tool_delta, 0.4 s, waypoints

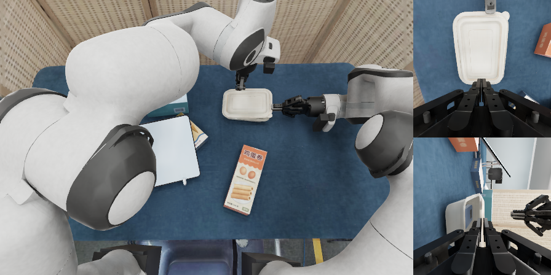R 258 746 428, -99 13 6, -13 -99 1, 4. L 110 656 462, 0 100 0, -11 0 -99, 2. Camera 826, 0 92 38, 100 0 0

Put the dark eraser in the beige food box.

R499479502509499500496 L500500500500500500498
